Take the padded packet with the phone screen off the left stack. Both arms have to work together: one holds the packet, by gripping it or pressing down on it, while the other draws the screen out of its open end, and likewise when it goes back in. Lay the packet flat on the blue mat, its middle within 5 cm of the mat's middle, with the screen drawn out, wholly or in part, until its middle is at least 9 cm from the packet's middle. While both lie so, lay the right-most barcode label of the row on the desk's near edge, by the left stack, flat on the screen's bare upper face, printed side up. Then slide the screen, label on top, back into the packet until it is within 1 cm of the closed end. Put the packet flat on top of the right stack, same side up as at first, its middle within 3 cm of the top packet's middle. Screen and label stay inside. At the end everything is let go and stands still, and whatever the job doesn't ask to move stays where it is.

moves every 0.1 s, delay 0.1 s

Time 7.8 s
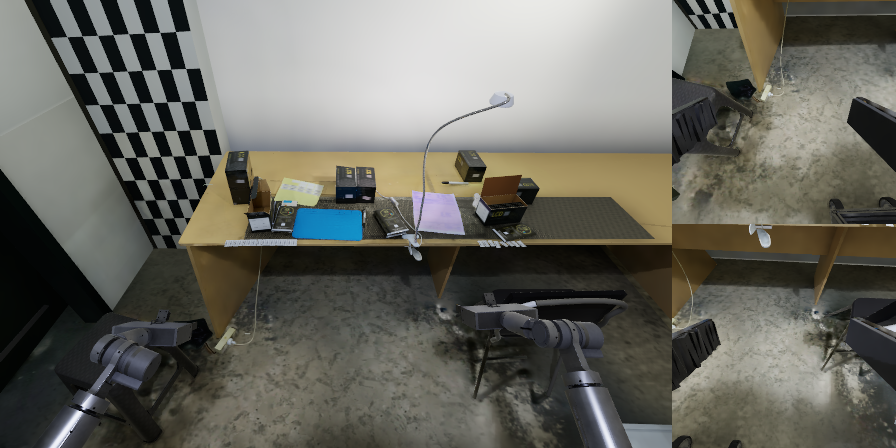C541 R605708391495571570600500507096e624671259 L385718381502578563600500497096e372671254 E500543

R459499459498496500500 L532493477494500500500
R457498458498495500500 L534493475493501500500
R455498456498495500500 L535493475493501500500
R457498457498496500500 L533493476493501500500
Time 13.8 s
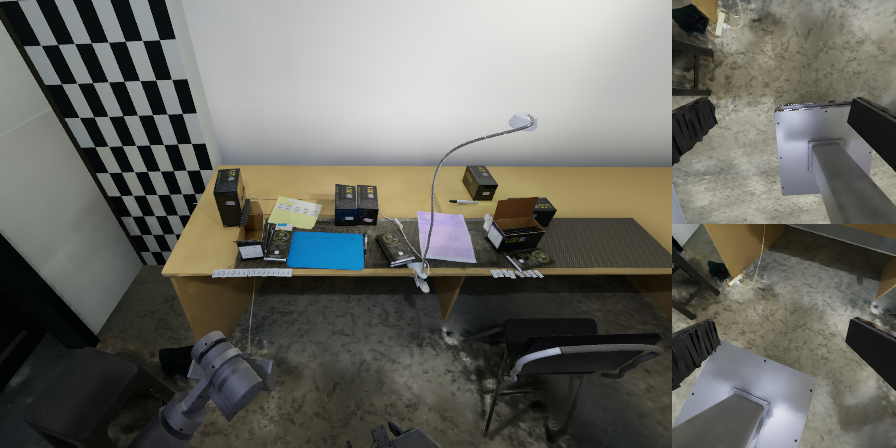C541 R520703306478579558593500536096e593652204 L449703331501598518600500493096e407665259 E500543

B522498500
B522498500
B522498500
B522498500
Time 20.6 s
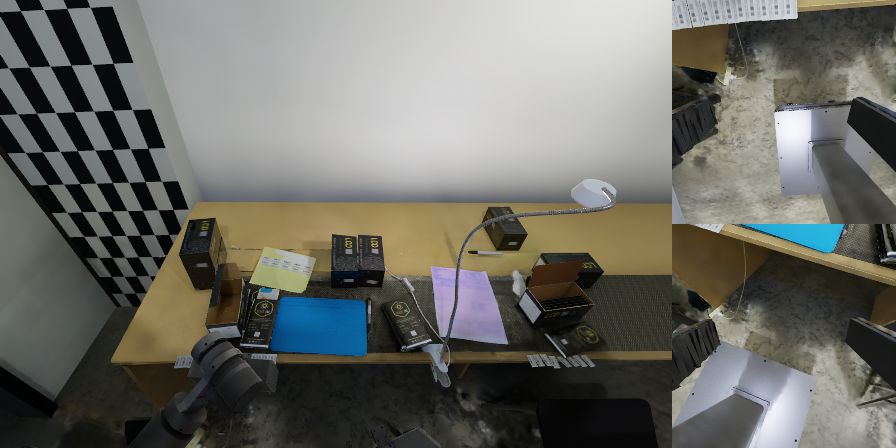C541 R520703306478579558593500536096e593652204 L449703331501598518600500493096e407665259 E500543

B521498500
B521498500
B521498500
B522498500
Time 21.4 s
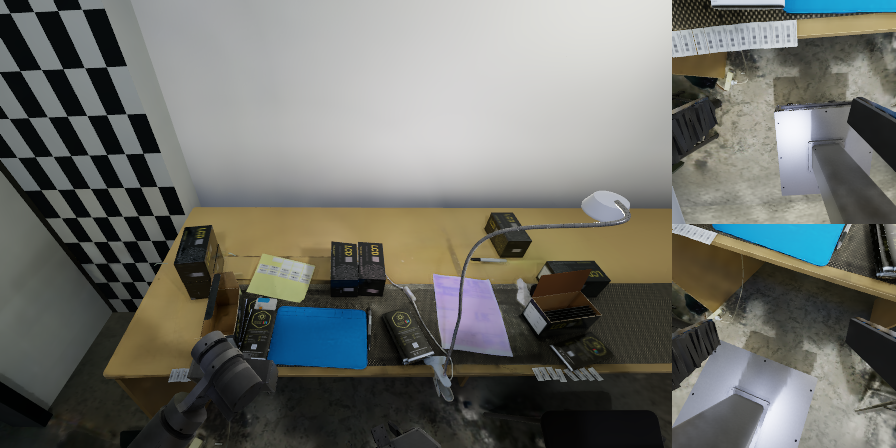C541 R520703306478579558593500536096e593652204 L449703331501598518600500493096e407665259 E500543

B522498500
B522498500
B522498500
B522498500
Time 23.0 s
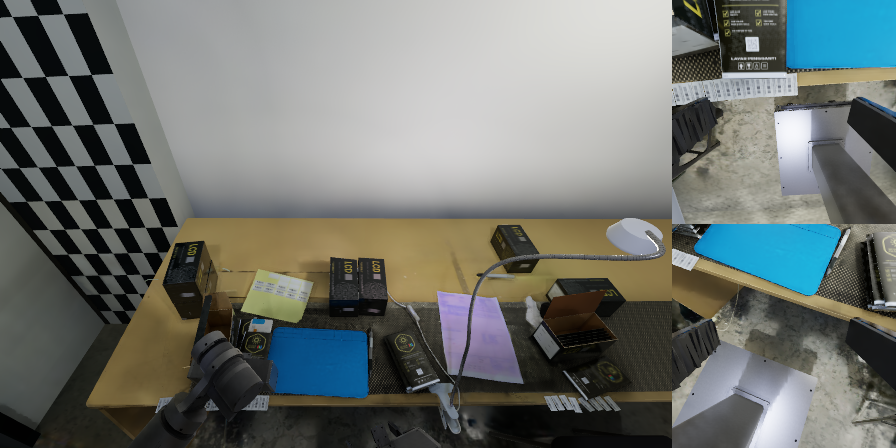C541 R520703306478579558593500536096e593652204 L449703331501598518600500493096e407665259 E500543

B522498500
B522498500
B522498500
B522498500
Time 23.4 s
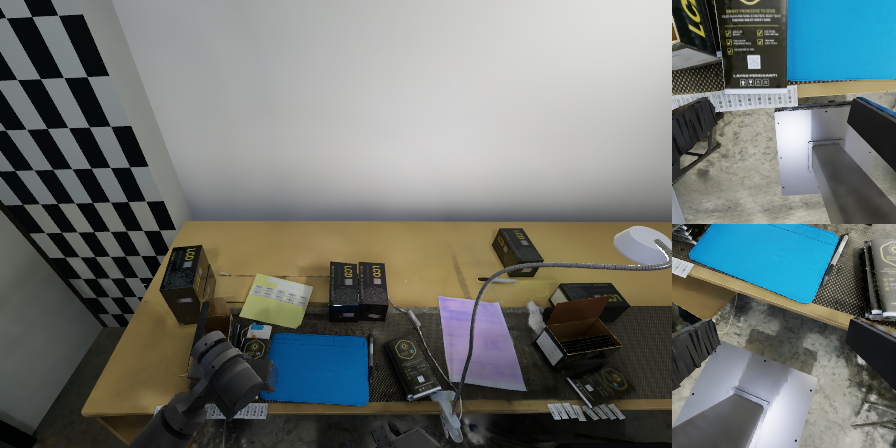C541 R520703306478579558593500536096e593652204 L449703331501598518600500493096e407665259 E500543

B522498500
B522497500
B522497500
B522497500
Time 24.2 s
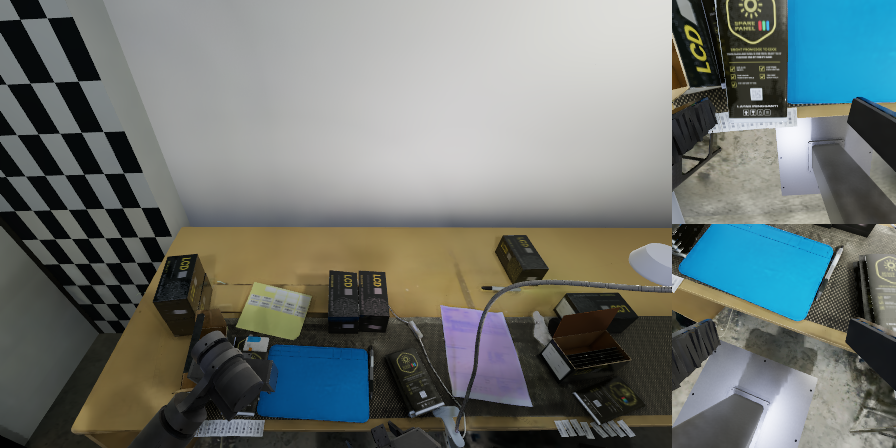C541 R520703306478579558593500536096e593652204 L449703331501598518600500493096e407665259 E500543

B521498500
B521498500
B521498500
B522498500
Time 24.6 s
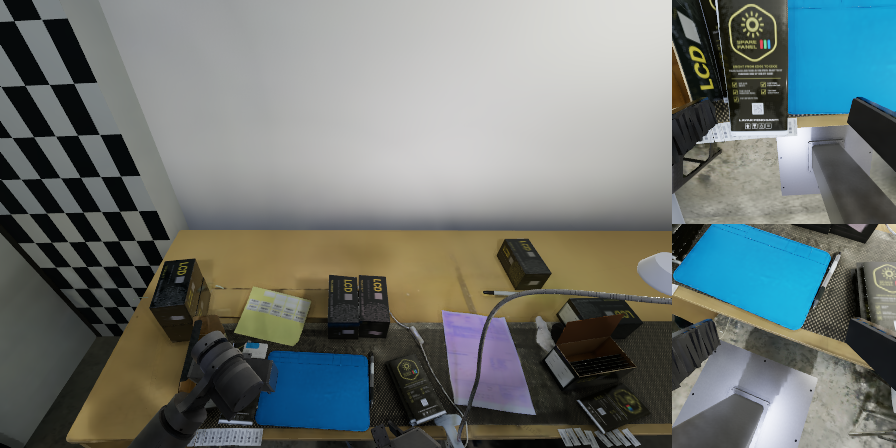C541 R520703306478579558593500536096e593652205 L449703331501598518600500493096e407665259 E500543

B522498500
B517498500
B512498500
B507498500
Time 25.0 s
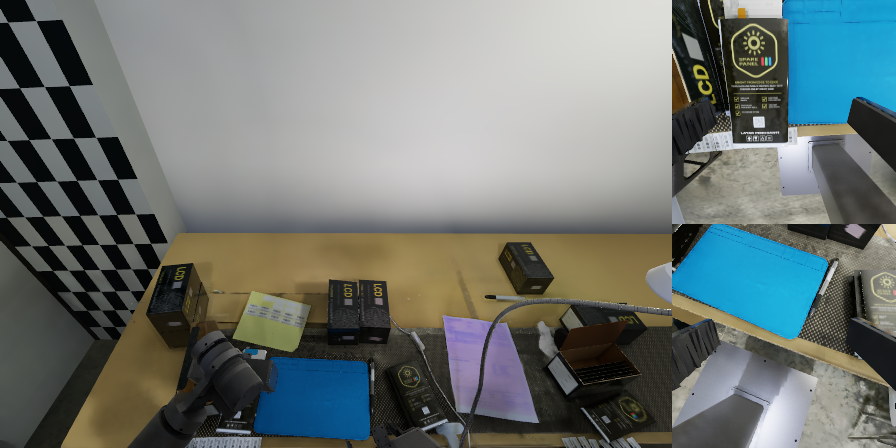C541 R520703306478579558593500536096e593652204 L449703331501598518600500493096e407665258 E500543

hold
hold
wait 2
L497504503498500500500
L495507507497500500500
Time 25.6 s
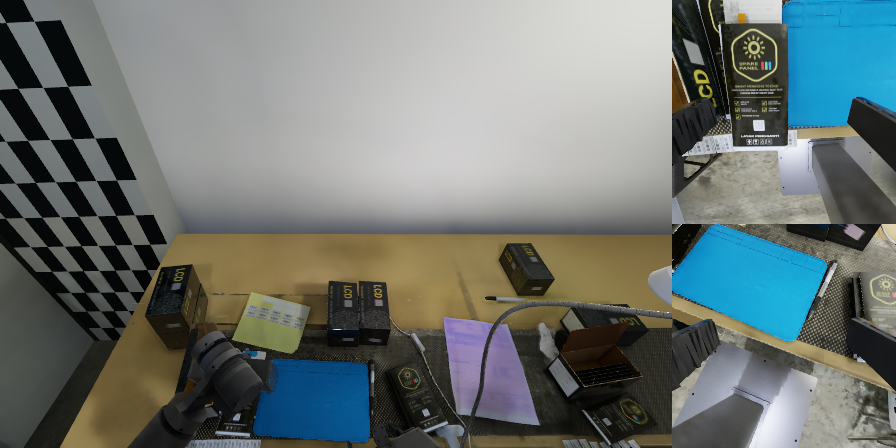C541 R520703306478579558593500536096e593652204 L449704331501599517600500493096e407665260 E500543

L492513513494500501500e490502526
L488519518492499501500e487502535
L486518521493499501500
L488517518493499501500
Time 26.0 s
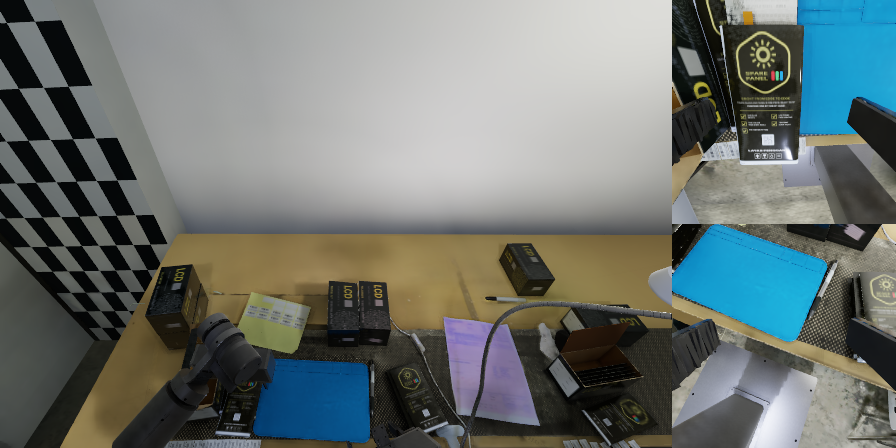C541 R520703306478579558593500536096e593652204 L445710337500600507600500493096e404666269 E500543

L492512513495499500500
L494508509496500500500e492499518
L497504505e493500512
L498500503
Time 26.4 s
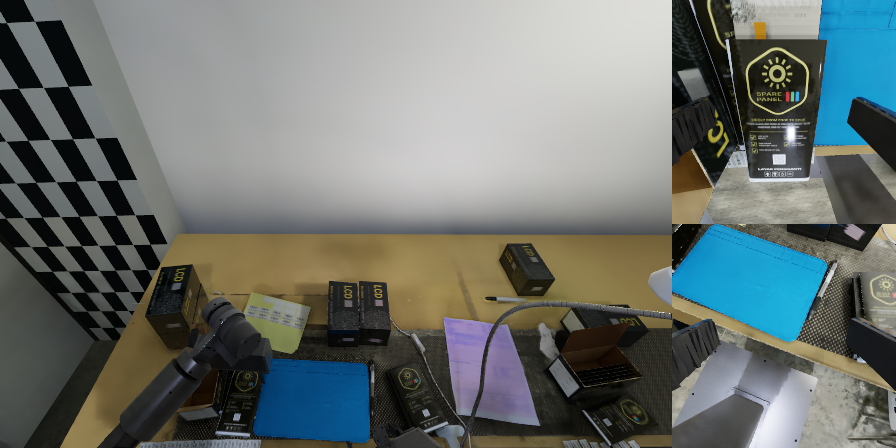C541 R520703306478579558593500536096e593652204 L442715342500600499600500494096e402665277 E500543

hold
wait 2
L500503500
L499505500
Re507509510 L498510500
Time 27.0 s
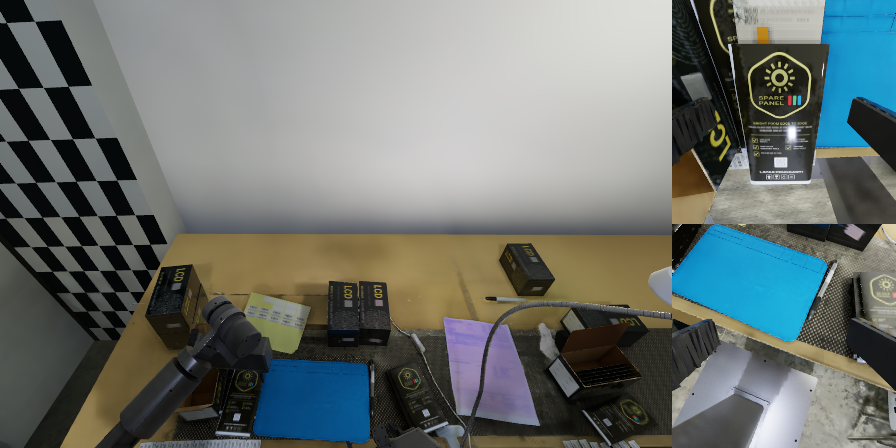C541 R520703306478579558593500536096e593652205 L442715342500600499600500494096e401665278 E500543

Re509512513 L498515500
L499515499
L499515499
L499512500e490502501
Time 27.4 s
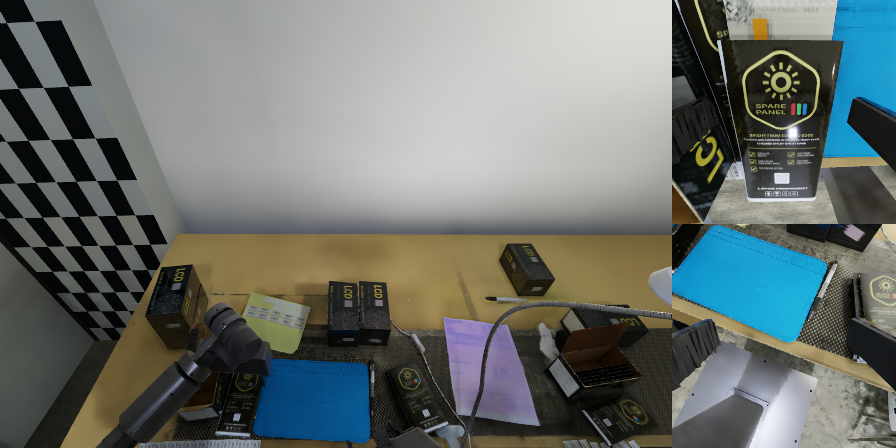C541 R520703307478579558593500536096e595655207 L441721342500600499600500494096e400666277 E500543

Re509511513 L499510500e491502503
Re510512514 L499506500
hold
L500501500501499500480
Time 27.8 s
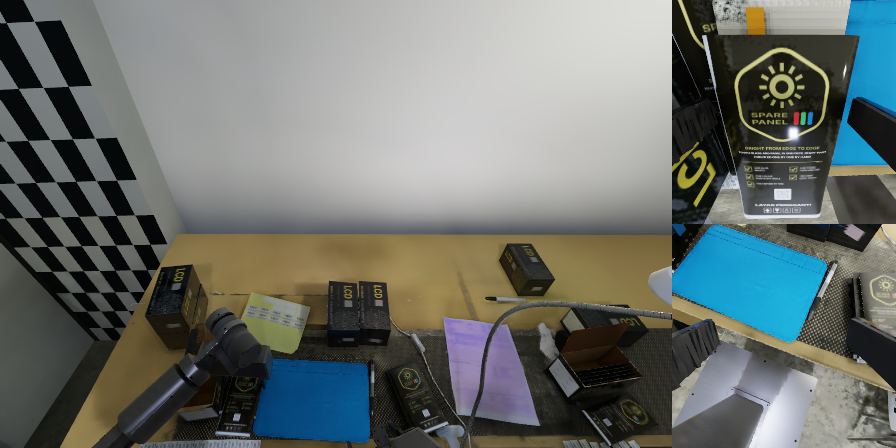C541 R520703306478579558593500536096e597657210 L441725342500600499600500494096e397666277 E500543

L500500500501499500480
L500500500500500501492
L500501501500500500493
L500500500500500500493
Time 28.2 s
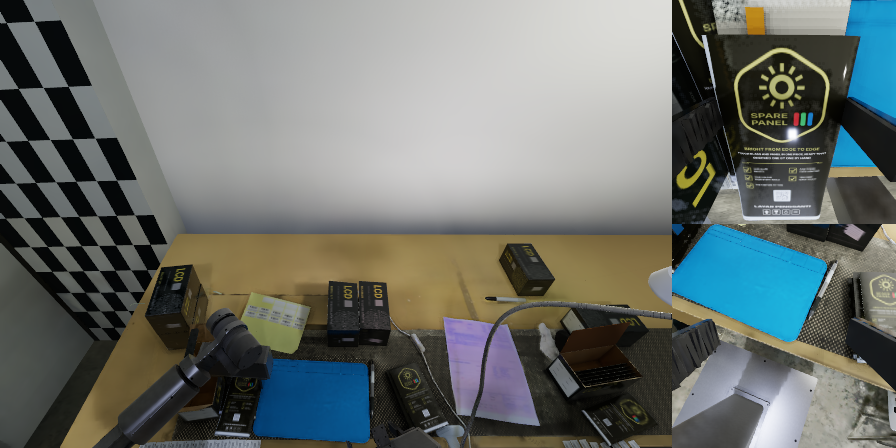C541 R520703306478579558593500536096e597657210 L441725342499600500600501494084e397666277 E500543

hold
hold
R500501501e504506508 L500496500501500500490
Re505507509 L500491500502500500490
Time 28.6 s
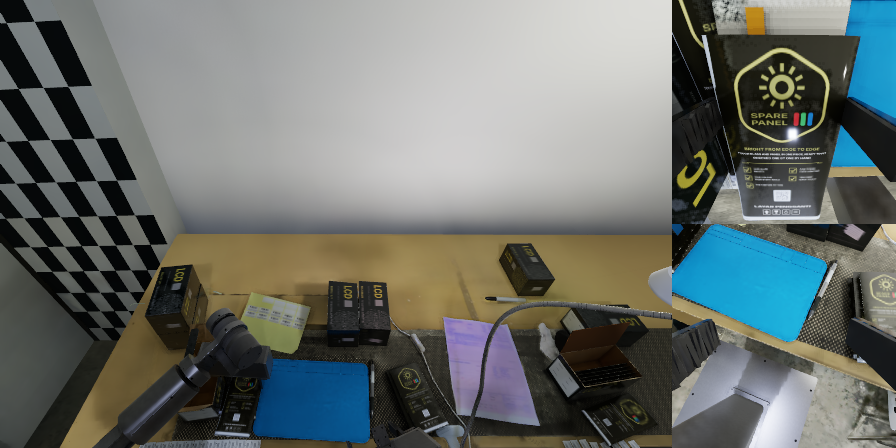C541 R520704306478579558593500536096e598658211 L441724342499600500600501494084e397666277 E500543

R498501503499498500500 L504489500503498500490
R496503504499496500500 L508488500503495499490e501500499
R493505508499494499500 L518491499502490499490e510497500
R492507510498492499500 L525495498502485500490
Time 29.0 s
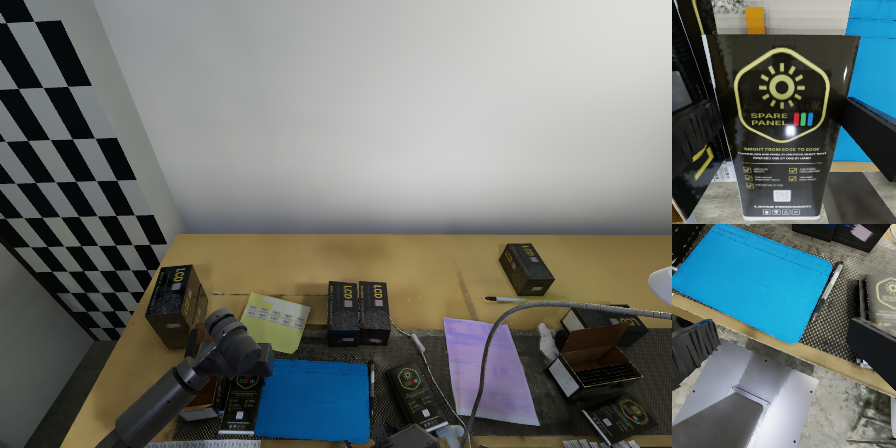C541 R518704308476580555592500540096e599660215 L444720342500600504600500501084e400666276 E500543

R490508513499491499500e505514530 L536497497501480500490
R489509514499490498500 L543499497499476500490
R490508514498490498500 L542500497499476500490e529487507
R490508514498490499500 L539501497500478500490e522488509
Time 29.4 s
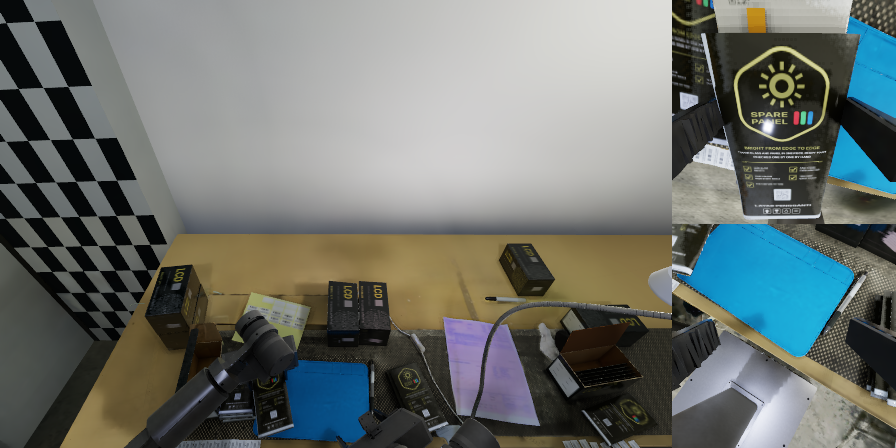C541 R513708313469581549585500553096e599664226 L460719341498600504594500534084e413662275 E500543

R490509514499490499500 L534508498500480500490
R490509514499490498500 L533513497499481499490
R490509514498490498500 L529516497498484499490
R491508514498490499500 L525518498498486499490e507492515
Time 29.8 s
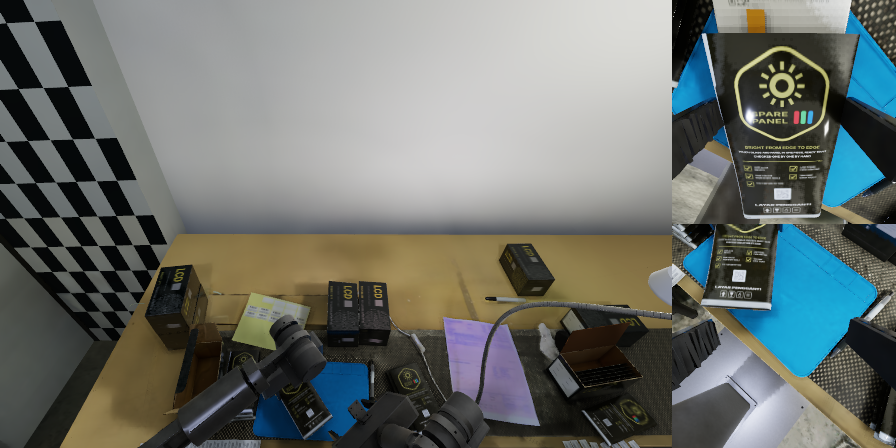C541 R508712318463583542575500566096e599667238 L475724340498600503579500562084e422657278 E500543

R492507513499491499500 L522518499498487498490e503494517
R493508512499492498500 L518517501499489499490
R495506509499494498500 L513510499499492500490
R498503506499497499500 L507505499499496500490
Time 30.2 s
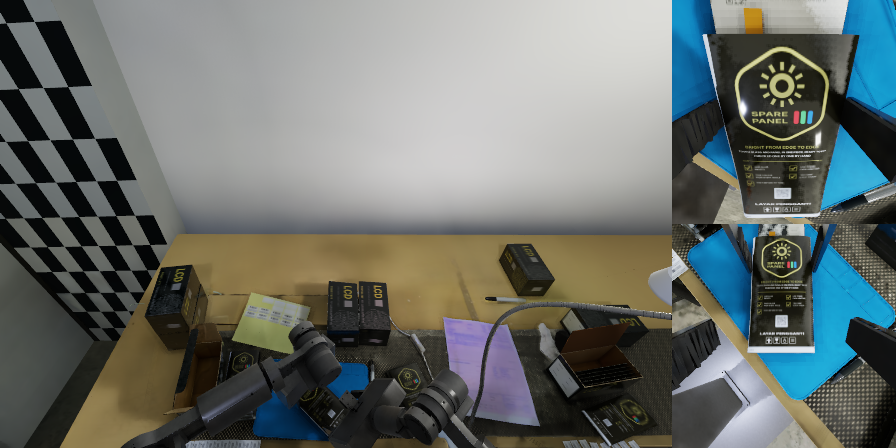C541 R503715323459584535565501576096e598669248 L484731339500600500566500575084e426653283 E500543

R500502503 L503503500e495500508
R502501501 Le493502507
R502501500 L498500502
R502501501
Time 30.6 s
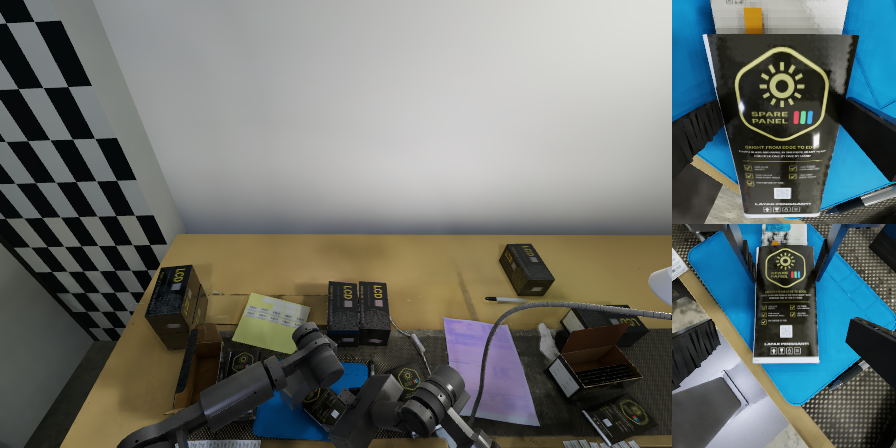C541 R503715324459585533564501577096e598669250 L486732339500600499564500577084e426653285 E500543

R502501501
hold
hold
hold
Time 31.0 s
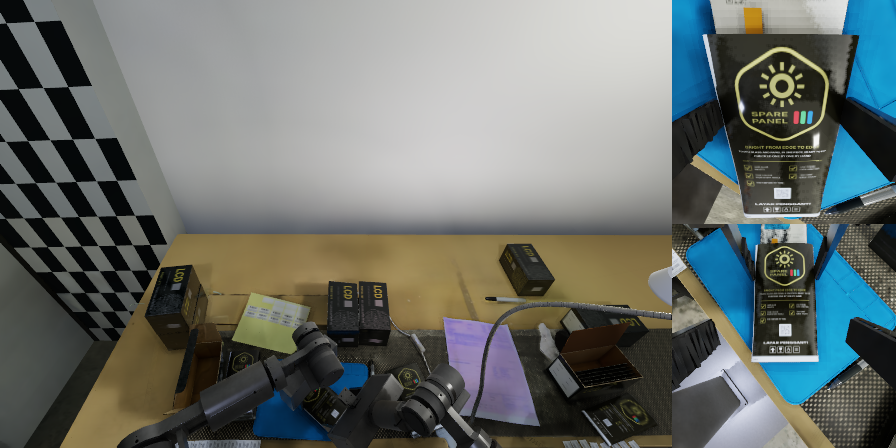C541 R503715324459585533564501577096e598669251 L486732339500600499564500577084e426653285 E500543

hold
R499504501 L500501500
R498508502 L500502499
R496515503500500499500 L499503499
R494522505 L499505499e491502507
R493522506500500499500 L500504499e490502510
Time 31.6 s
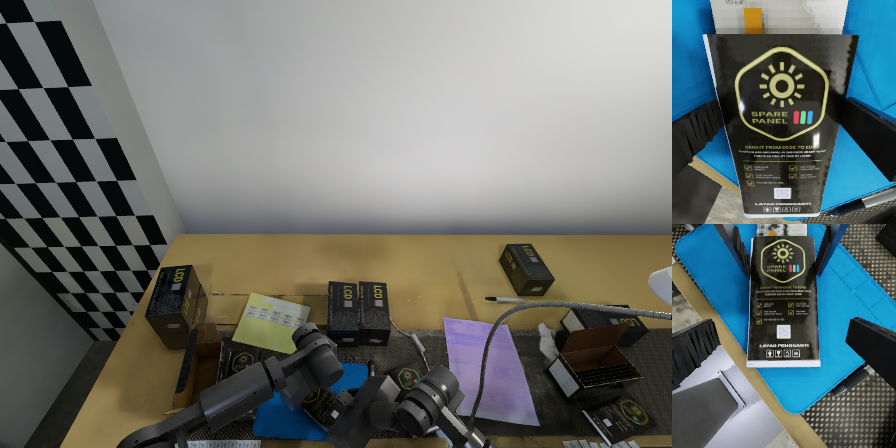C541 R502720325460585533564500577096e598669252 L486733339500600499564500577084e425653285 E500543

R494522505 L498503501
R495519504 L499502501501500500514
R496516503499500499500 L500501500500500500513
R496514503 L500501500e494500509
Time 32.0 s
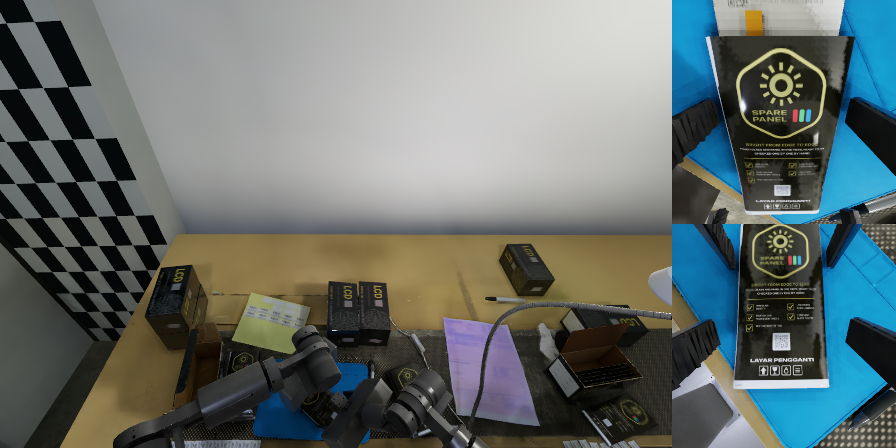C541 R500730327461586533564500577096e596669255 L485734339500600500564500577095e423653288 E500543

R497511503 L499500501e492501510
R498508501 L493499507
R498505500 L490499509
R499502500 L485500512
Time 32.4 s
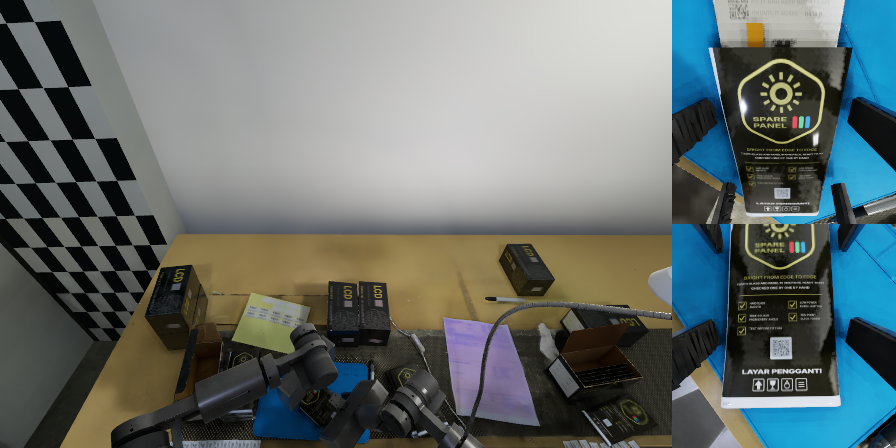C541 R498734328461586533564500577096e595669256 L484734340500600499564500577096e420654291 E500543

L481500515
L480501516e480503515
L480502516e480502515
L484502514
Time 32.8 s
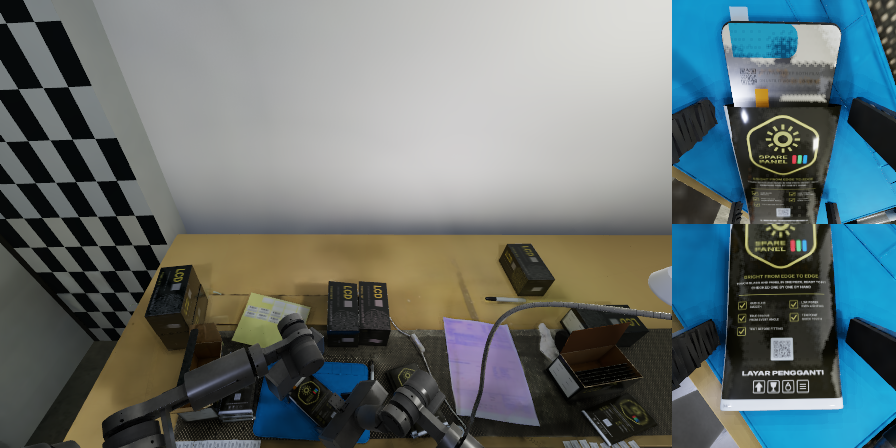C541 R498734328461586533564500577096e595669256 L476734346500600499564500577096e414655295 E500543

L491501508
L496500503
hold
hold
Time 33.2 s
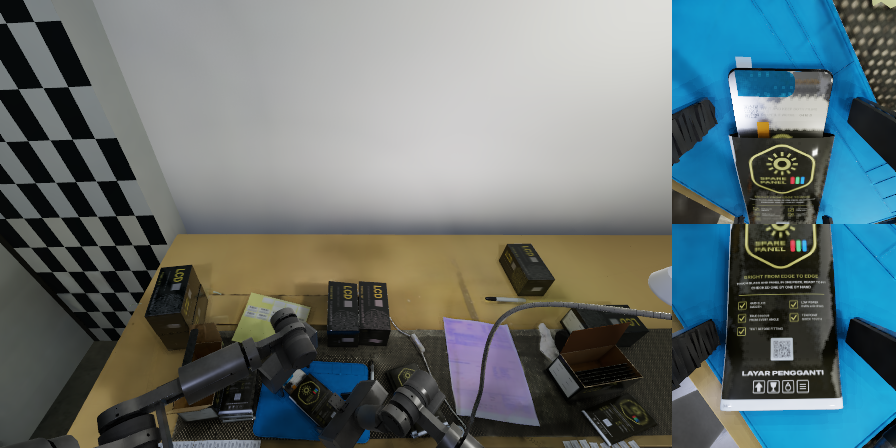C541 R498734328461586533564500577096e595669256 L472734349500600500564500577096e411655297 E500543

hold
R500501500 L500501500501500500489
R499501500 L500502500501500500489
R498501500500499500473 L499502500
R498501500500498501473 L499502500
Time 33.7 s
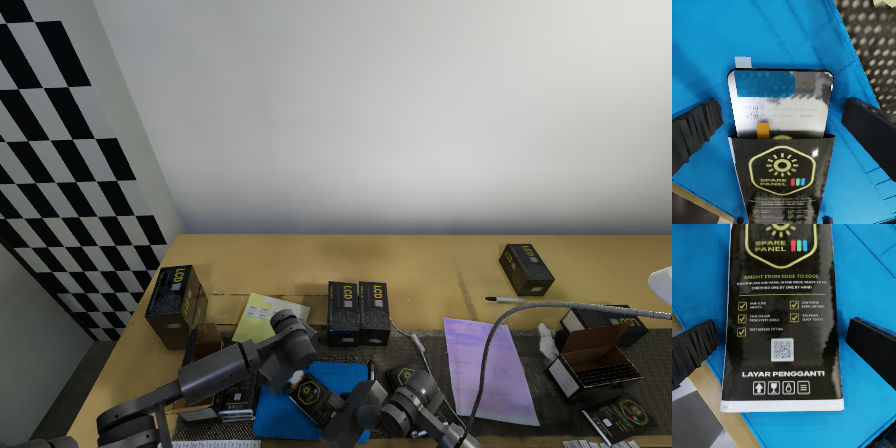C541 R498734328461586532564500577090e595669256 L472735349500600500564500577087e411655297 E500543

R499501500501499501485 L499502500
R500501500501500500485 L499502500500499500500
R500501500500500500485 Le495500505
R500500500 Le494499506
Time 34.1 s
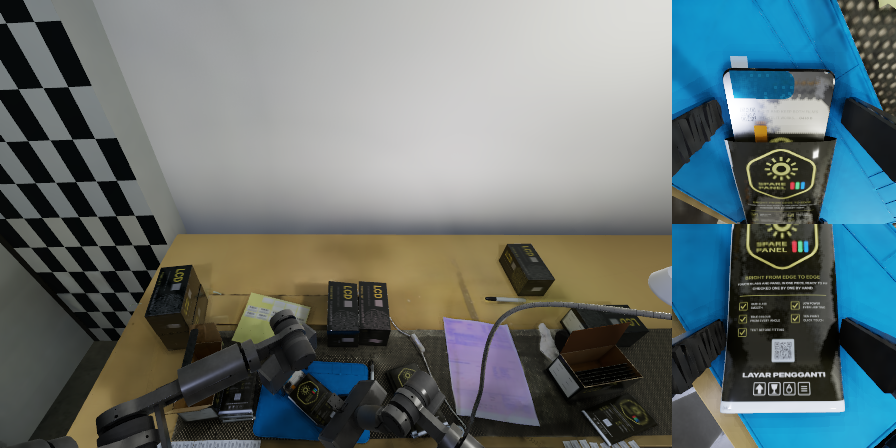C541 R497734328460585533563500578084e595669256 L472735349500600500563500578087e410655297 E500543

R500499500501500501490 L499500501501500500478
L500500500501500500478
R501500500 L500501500500500500493
R500499500 L500500500500500500494
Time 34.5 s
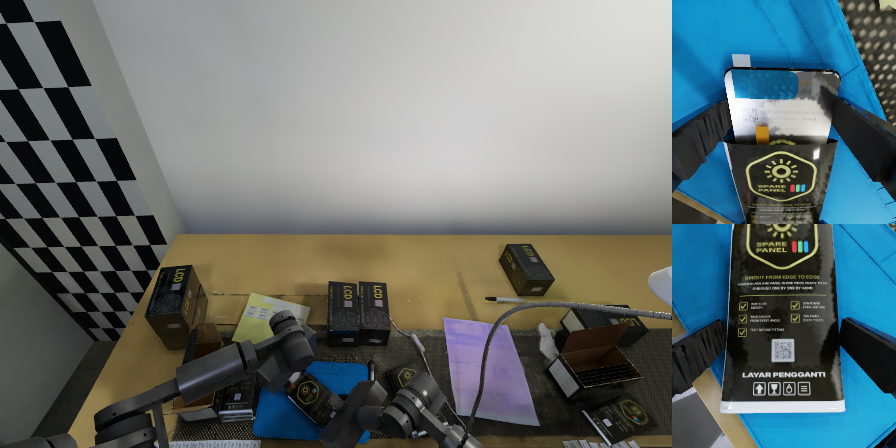C541 R497734328459585533563500578084e596669256 L472735349500600500563500578071e409655298 E500543

L499500501500500500494
L498501501500500500504
L494500505
L490500508e490499509
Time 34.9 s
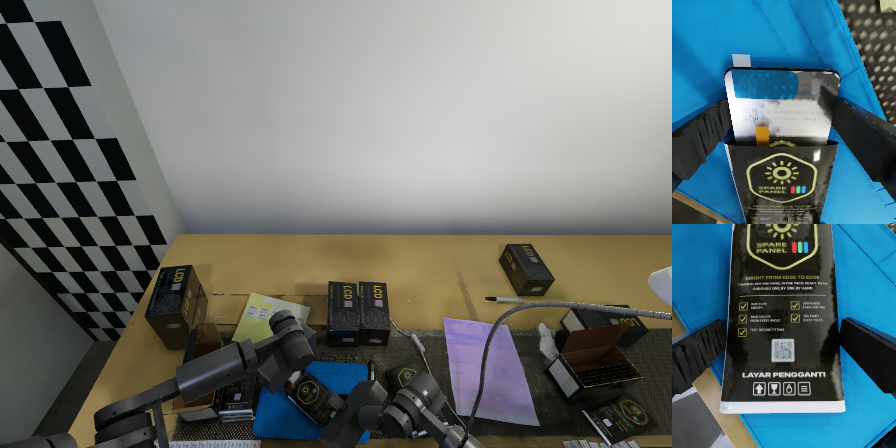C541 R497734328459585534563500578084e596669256 L471735350500600500563500578071e408655299 E500543

L487500510e488500510
L485500512
L488500510
L489500509
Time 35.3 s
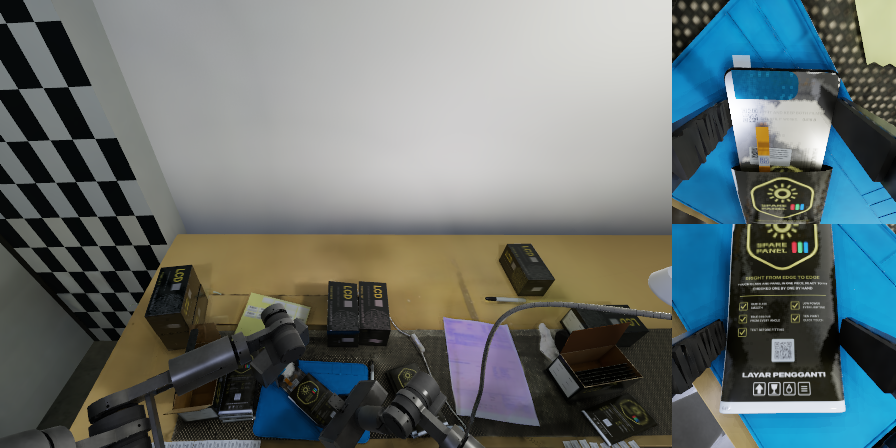C541 R497734328459585534563500578084e596669256 L466735354500600500563500578071e404655301 E500543

R500501500 L493500506500500500514
R500502500 L497500503500500500514
R500502500499500499490
R500502500
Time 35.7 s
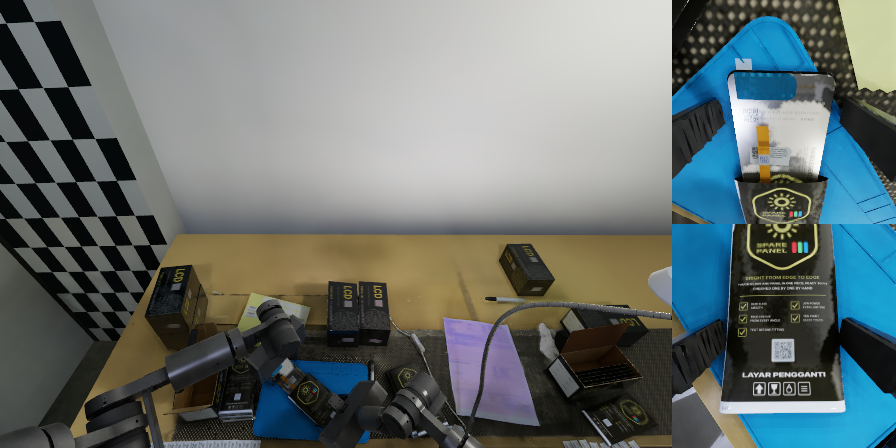C541 R497734328459585533563500578084e596669256 L463735356500600500563500578085e403655303 E500543

R500501500499500499514 L500496499
R501501500499500499512 L501492499
L503484498
L504476496
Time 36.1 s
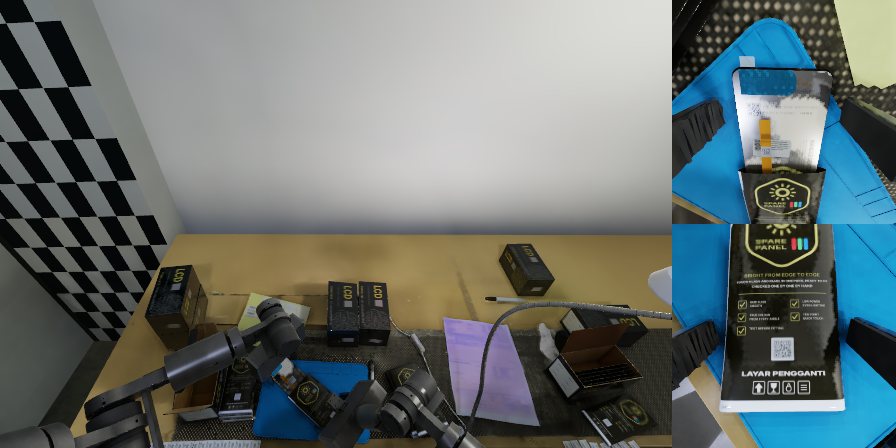C541 R497735328460586532563500578096e595669257 L463732356500600500563500578085e403655303 E500543

L502479490502508504460
L500483485503517507460
L498490478503526510474
L495496473505533514485
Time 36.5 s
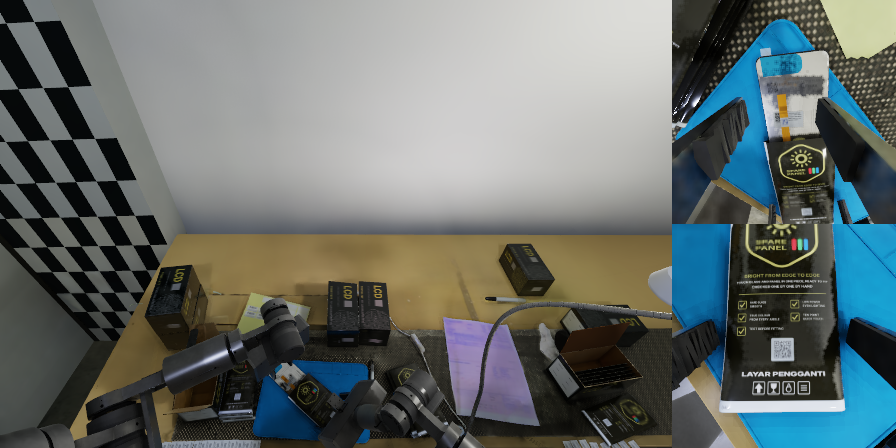C541 R497735328460586532563500578096e595669257 L464724350492600504577504564043e403656302 E500543

L494497471505535515495
L493498471505536515500
L493498471505536515500e495509483
L493498470505535515500e494509482
